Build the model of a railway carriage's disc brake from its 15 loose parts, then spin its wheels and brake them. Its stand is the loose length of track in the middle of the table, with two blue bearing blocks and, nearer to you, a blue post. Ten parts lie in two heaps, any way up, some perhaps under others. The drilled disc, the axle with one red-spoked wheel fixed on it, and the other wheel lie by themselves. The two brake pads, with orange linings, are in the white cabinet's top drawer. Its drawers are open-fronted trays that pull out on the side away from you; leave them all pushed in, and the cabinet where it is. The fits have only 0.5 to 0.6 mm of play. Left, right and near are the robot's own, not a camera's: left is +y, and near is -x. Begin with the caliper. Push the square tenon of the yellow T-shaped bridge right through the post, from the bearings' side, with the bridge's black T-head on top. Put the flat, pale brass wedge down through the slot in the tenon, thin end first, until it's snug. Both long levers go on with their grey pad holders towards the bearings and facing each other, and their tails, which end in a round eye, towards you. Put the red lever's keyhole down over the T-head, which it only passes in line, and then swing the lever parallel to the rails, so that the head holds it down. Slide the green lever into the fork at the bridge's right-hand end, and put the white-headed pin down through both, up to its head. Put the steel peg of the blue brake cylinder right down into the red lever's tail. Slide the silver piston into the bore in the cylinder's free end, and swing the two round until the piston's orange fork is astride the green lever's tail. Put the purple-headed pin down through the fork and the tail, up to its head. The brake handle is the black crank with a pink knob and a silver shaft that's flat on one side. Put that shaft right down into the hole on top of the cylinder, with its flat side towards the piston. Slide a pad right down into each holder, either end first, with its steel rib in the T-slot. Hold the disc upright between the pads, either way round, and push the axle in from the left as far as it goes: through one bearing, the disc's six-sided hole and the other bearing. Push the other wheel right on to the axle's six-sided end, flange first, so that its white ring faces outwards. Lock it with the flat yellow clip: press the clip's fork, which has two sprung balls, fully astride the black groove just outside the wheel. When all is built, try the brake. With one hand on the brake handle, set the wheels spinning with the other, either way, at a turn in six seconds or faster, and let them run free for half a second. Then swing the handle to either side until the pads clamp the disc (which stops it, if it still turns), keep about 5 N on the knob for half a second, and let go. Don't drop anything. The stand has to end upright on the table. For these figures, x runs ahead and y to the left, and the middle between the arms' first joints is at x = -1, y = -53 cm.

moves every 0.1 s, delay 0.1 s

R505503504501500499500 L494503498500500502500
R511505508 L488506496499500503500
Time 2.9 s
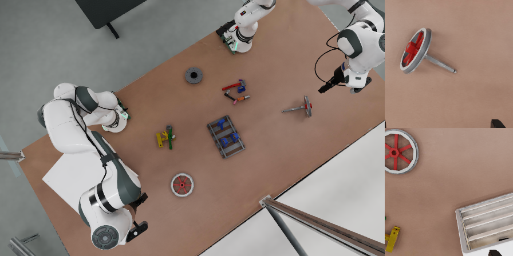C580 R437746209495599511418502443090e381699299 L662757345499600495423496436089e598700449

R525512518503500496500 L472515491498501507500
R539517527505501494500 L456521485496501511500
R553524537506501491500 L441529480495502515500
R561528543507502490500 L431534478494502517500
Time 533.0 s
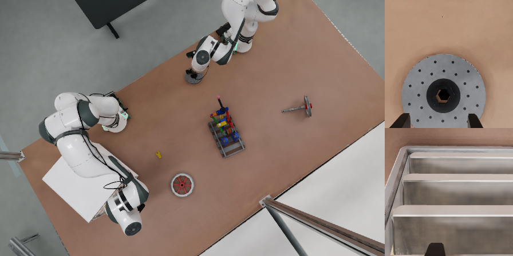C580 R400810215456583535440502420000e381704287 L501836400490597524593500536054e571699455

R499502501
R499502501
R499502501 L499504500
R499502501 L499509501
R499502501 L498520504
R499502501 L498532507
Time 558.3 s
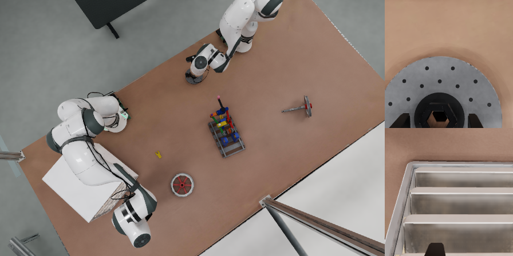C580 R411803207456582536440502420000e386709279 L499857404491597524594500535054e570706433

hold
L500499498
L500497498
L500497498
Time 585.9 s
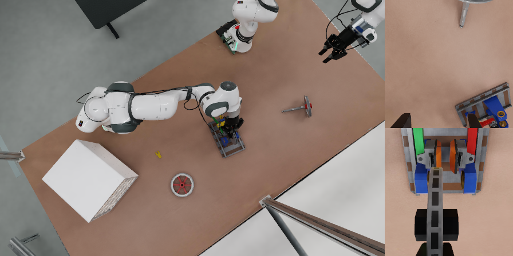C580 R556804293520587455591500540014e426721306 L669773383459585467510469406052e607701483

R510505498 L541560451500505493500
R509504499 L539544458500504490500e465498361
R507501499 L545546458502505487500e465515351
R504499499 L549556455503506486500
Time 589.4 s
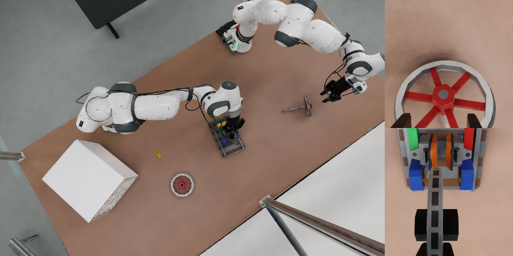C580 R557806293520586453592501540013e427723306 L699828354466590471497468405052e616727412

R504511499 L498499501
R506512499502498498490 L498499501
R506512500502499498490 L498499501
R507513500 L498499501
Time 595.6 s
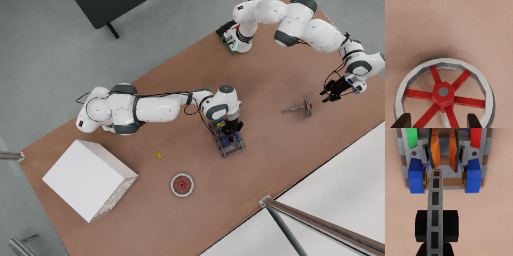C580 R557812290522585452592499540013e428723305 L699828354466589471497468405052e616727412

R500498501
R500496501
R501493502
R502490503502499501490
R504489505503499501490
R506489507505498502490
R506491507505498503490
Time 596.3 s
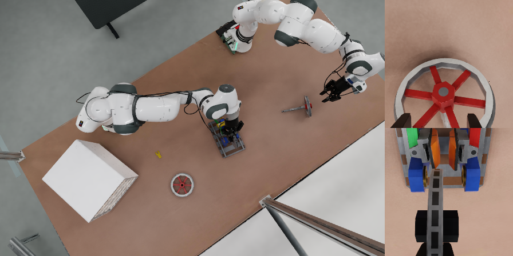C580 R557809291521585453592499540013e427723306 L699828354466589471497468405052e616727412

R507492506505498503490
R507495504505498502490
R507498503504498501490
R506500502504499501490
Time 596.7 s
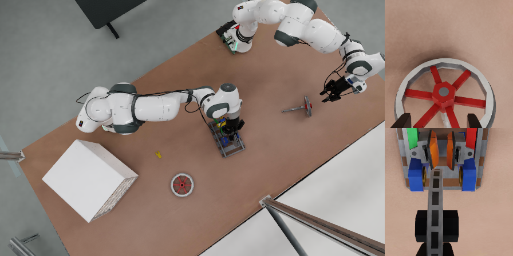C580 R558807291521586454592499540013e427723306 L699828354466589471497468405052e616727412

R505501502504499501490
R505501502504499501490
R506501502503499501490
R506501501503499501490
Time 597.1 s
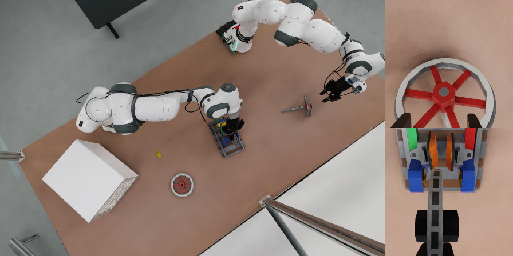C580 R558807292521587455591499541013e427723305 L699828354466589471497468405052e616727412

R505502501
R504504500
R503504500
R502503500
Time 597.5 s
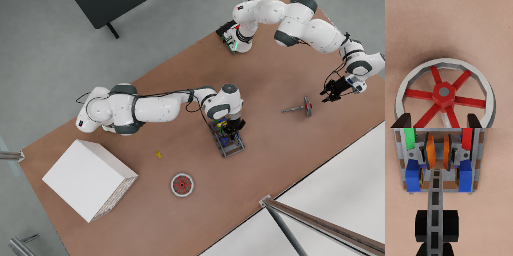C580 R559808292520588457591499541013e428724305 L699828354466589471497468405052e616727412

hold
hold
R499498501
R499498500
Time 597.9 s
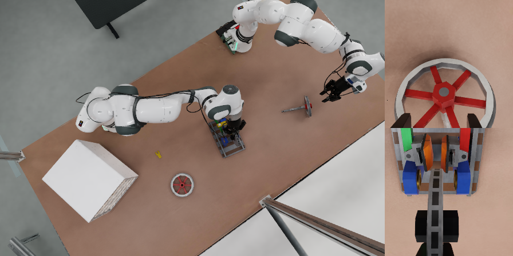C580 R559808292520588457591499541013e429725305 L699828354466589471497468405052e616727412

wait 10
R499500500
R499501500
R498503500
R498505501
R498507501
R498509501
R499510501
R500510501
R500511501
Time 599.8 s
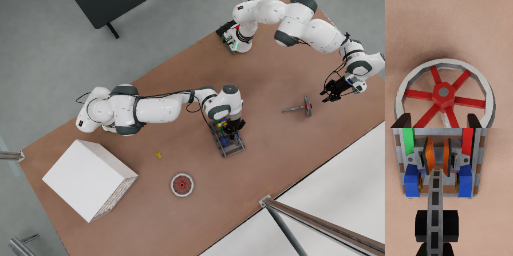C580 R559810292519588457591500541013e429725305 L699828354466589471497468405052e616727412

R501511501
R502512501
R503512501
R504512501
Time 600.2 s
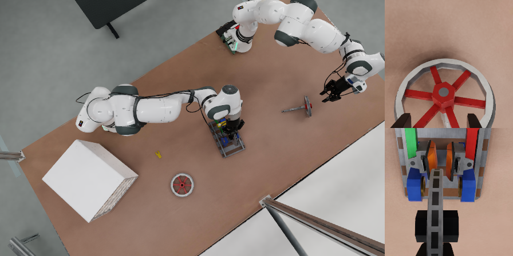C580 R558811293519588457591501542013e429725305 L699828354466589471497468405052e616727412

R504512501
R504512501
R504511501
R504510501
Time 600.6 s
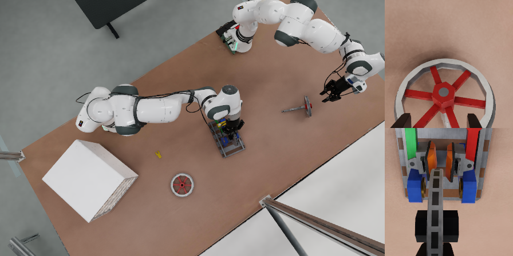C580 R558812293519589457591501542013e429725305 L699828354466589471497468405052e616727412

R505510501
R504508500
R504506500
R504502499
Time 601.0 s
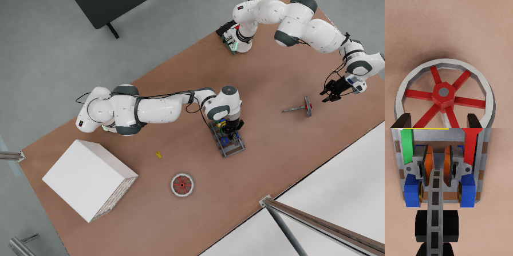C580 R558815293519588457591500541013e429725305 L699828354466589471497468405052e616727412

R503498499
R503496500
R502496500
R502496500
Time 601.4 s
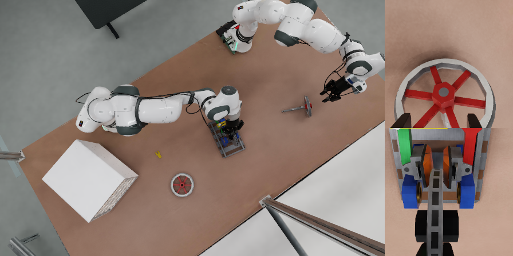C580 R558815293520588457591499541013e430725305 L699828354466589471497468405052e616727412

R502497500
R501497500
R501497500
R501498500
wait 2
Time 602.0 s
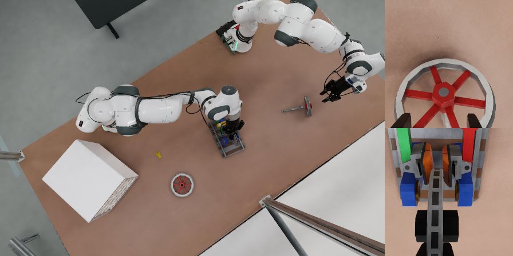C580 R559814293520588457591499541013e430726305 L699828354466589471497468405052e616727412

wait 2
R499501501
R499502501
R499505501
R499507501
R498510501
R498512501
R498515501
R498516501
R498517500
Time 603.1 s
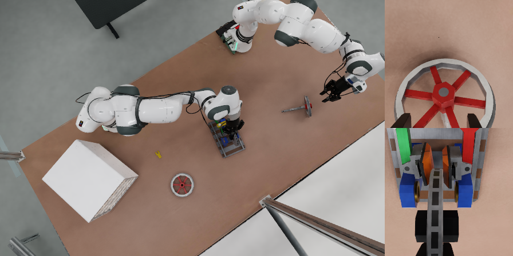C580 R559816293520588457591499541013e430726305 L699828354466589471497468405052e616727412

R498517500
R498517500
R498516500
R497515499
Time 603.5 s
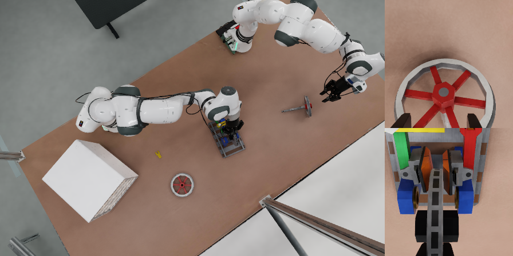C580 R559818293520588457591499541013e430727304 L699828354466589471497468405052e616727412

R497513499
R497511499
R498509499
R498508499
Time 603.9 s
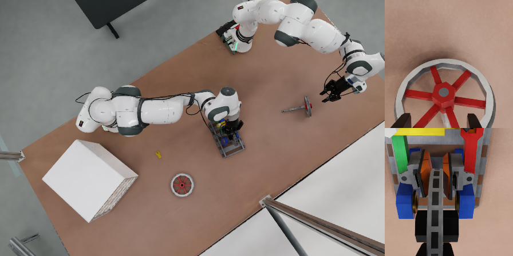C580 R559820293521588457591499541013e431727304 L699828354466589471497468405052e616727412

R498507499
R498507499
R498505499
R498502499
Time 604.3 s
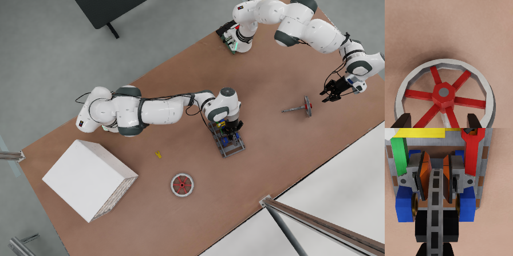C580 R559821293520588457591499541013e431727304 L699828354466589471497468405052e616727412

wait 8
R499500500
R499501500
R499504500
R499507500
R499509500
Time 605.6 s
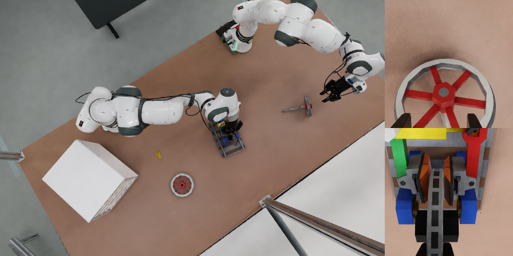C580 R558822293520588457591499541013e431727304 L699828354466589471497468405052e616727412

R500511500499500500490
R501512500
R501513501
R502513501
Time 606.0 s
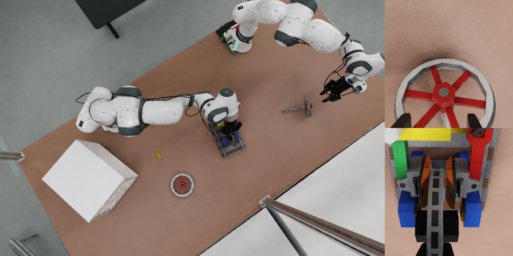C580 R558824293520587456591500541013e431728304 L699828354466589471497468405052e616727412

R502514501
R502514501
R502514501
R502514501
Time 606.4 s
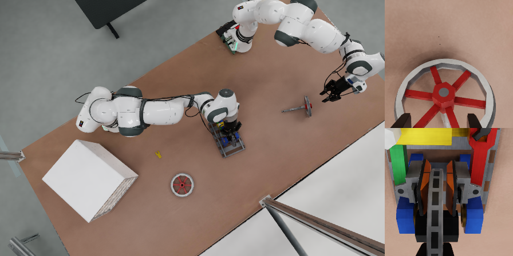C580 R558826293520587456591500541013e432728304 L699828354466589471497468405052e616727412

R502514501
R502513501
R502511501
R502509501
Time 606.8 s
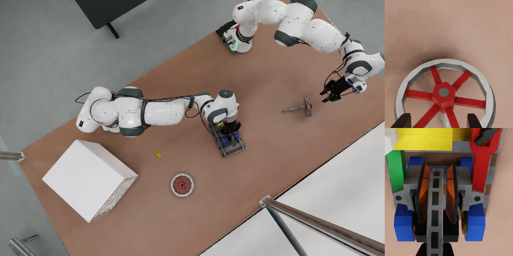C580 R558829293520587456591500541013e432729304 L699828354466589471497468405052e616727412

R502507501
R502505501
R502504501
R502503501
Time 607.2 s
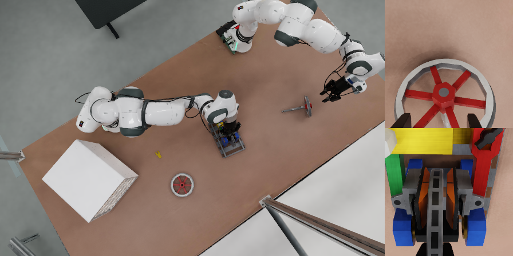C580 R557830293520587456591500541013e433730304 L699828354466589471497468405052e616727412

R503501500
R503500500
R503499500
R503499500
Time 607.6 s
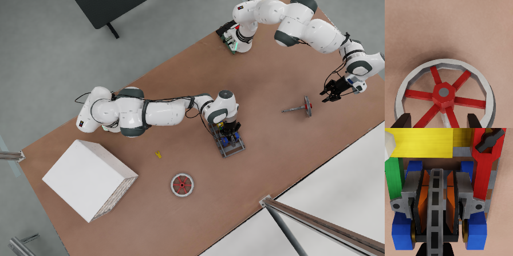C580 R558831293520587456591500541013e433730304 L699828354466589471497468405052e616727412

R503499500
R502499500
hold
hold
hold
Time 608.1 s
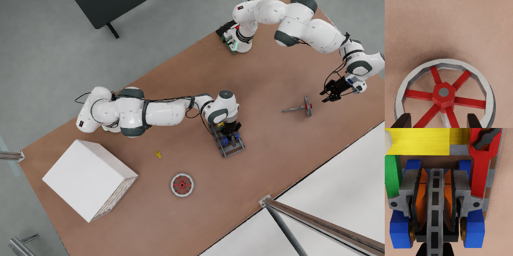C580 R558830293520587456591499541013e433730304 L699828354466589471497468405052e616727412

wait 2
L499503500499501500500
L498505499497501500500
L494512499493503500500
L491519498489504499500
L487528495487504499500
L484534492486503498500
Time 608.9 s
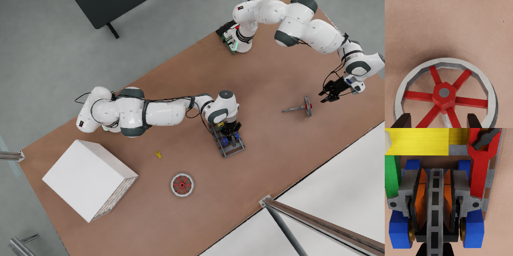C580 R558830293520587456591499541013e433730304 L697832354464588468494464407052e616727412

L483535489488501498500
L483534488491500498500
L486528488494500499500
L489524489495500498500
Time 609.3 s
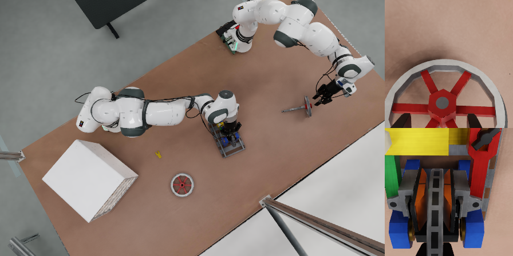C580 R558830293520587456591499541013e433730304 L692842351464585463492457410052e616729411

L493518491496499498500
L495515493496499498500
L496511495496499498500
L497508496496499498500
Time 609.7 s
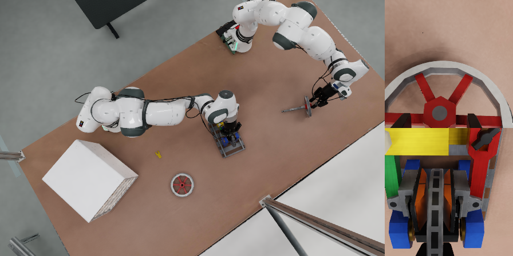C580 R558830293520587456591499541013e433730304 L690846349463585462492457410052e616730409

L498506497497499498500
L499504498497499498500
L499503498497499498500
L499503498497499498500
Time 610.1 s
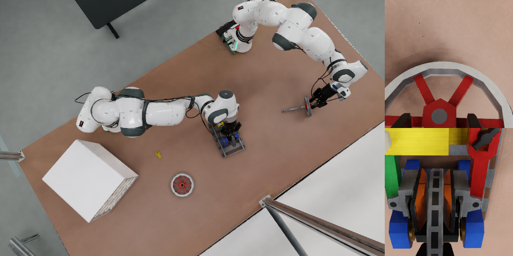C580 R558830293520587456591499541013e433730304 L690847348464585462492456410052e616731409

L499503498497499498500
L499503499497499498500
L498502500
L498500501
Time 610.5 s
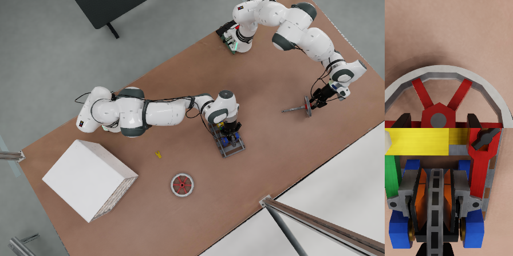C580 R558830293520587456591499541013e433730304 L690848348465585460492454411052e616731409

L498498501
L499496500
L499495500
L500495500
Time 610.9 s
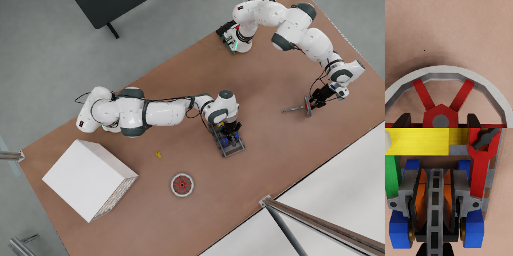C580 R558830293520587456591499541013e433730304 L690849348466585460492454411052e615731408

L499495500
L499496500
L498497501
L498498501
hold
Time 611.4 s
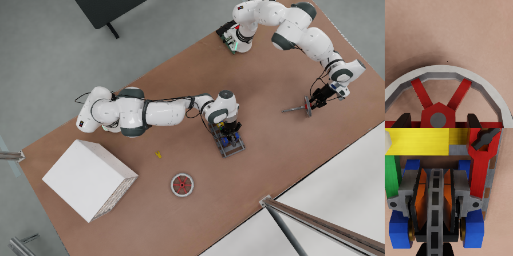C580 R558830293520587456591499541013e433730304 L690847348466584459492454412052e615730409

hold
hold
hold
hold
L501500500500501500460
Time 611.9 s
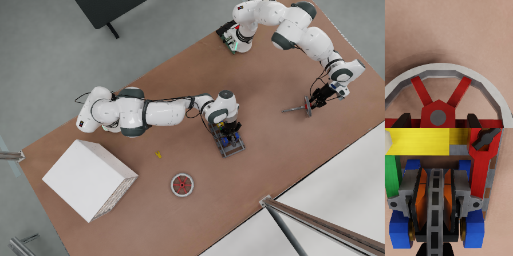C580 R558830293520587456591500541013e433730304 L690847348466584459492454412052e615730409

L501500500500501500460
L501500500500501500460
L501500500501500500467
L501500500501500500469
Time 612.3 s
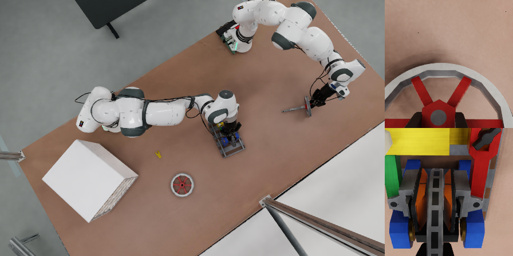C580 R558830293520587456591500541013e433730304 L690847348466584459492454412031e615730409

L501500500501500500469
L501500500501500500469
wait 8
L501497500
L500495500
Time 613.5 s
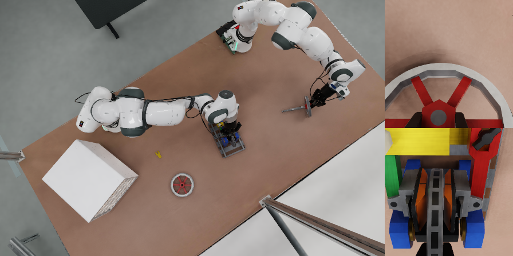C580 R558830293520587456591500541013e433730304 L690847348466585459492454412031e615730409

L499484500
L498473499
L487463494499498503490
L475456490499497505490
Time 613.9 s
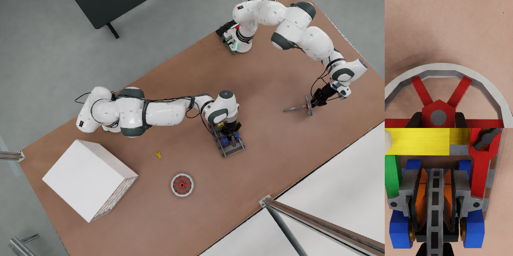C580 R558830293520587456591500541013e433730304 L691843348467586461491456411031e613728410

L455461483499494509490
L438469479500492512490
L422481475500491514490
L413490474501490515490
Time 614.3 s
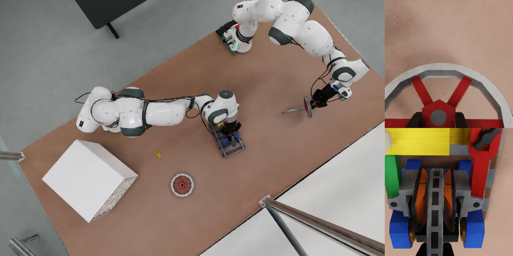C580 R558830293520587456591500541013e433730304 L675834340460583461502458409031e606722412

L410494473501489516490e476474521
L410496470501487516490e479475521
L412494468500486517490
L413492467500486517490
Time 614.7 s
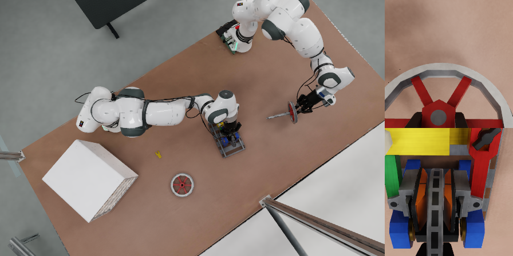C580 R558830293520587456591500541013e433730304 L652835332453580462515464408031e599718414

L415491467500486516490
L416491467500486516490
L424492471500487515490
L433493475500489514490
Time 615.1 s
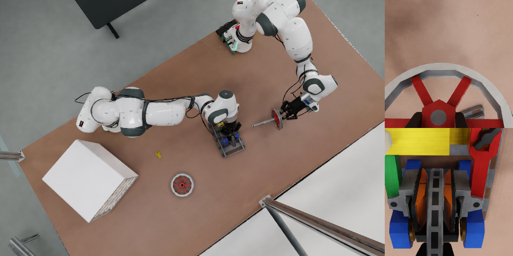C580 R558830293520587456591500541013e433730304 L624835320445573459530472409031e593716415

L451496482500491510490
L466498486499492508490
L480502491498493505490e503496505
L488506494497494504490e505498502
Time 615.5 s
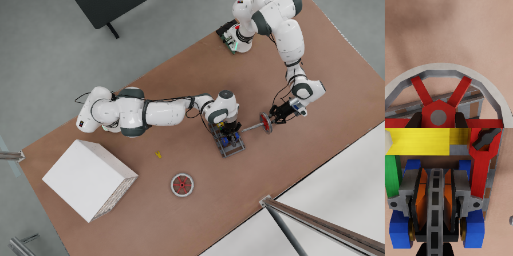C580 R558830293520587456591500541013e433730304 L614837316443571459535476409031e590716415

L492506495497495503490
L495504496497496503490
L498502496496496503490
L499500495496496502490
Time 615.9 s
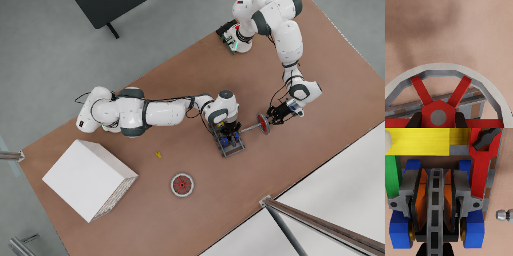C580 R558830293520587456591500541013e433730304 L612839316442570459536477410031e590716415

L499500495496496502490
L499500495496497502490
L499500495496497502490
L499500496496497502490
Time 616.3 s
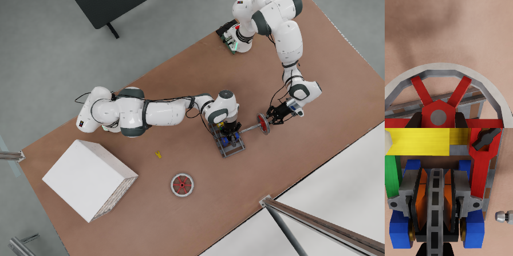C580 R558830293520587456591500541013e433730304 L612839316442570458538477410031e591717415

L500500497497498501490
hold
hold
L499498500
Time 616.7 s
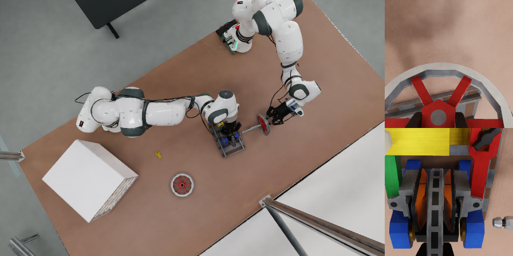C580 R558830293520587456591500541013e433730304 L612839315442568455539475412031e591717414

L499498500
L499498500
L499498501
L499498501
L499498501
L499498501
L499498501
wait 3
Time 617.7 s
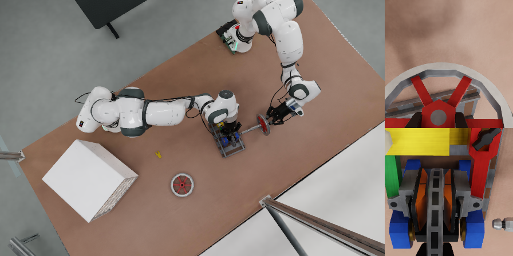C580 R558830293520587456591500541013e433730304 L612839315442568455539475412031e591716415

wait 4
L499501499
L498501498500499500490
L495502497
L493502495499499501490
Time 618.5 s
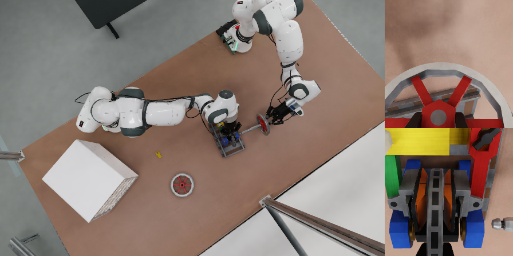C580 R558830293520587456591500541013e433730304 L611839315442568454540474412031e591716415

L494501495
L493501495
L494501495
L494501496
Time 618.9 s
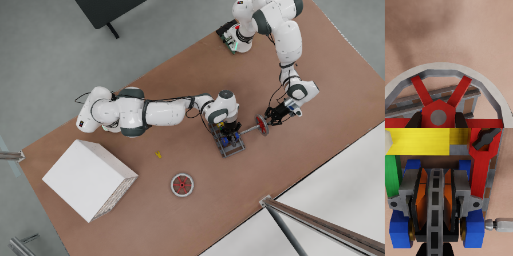C580 R558830293520587456591500541013e433730304 L609839314442567454540474412031e591716415

L493501495
L492501495
L493500495
L493500495
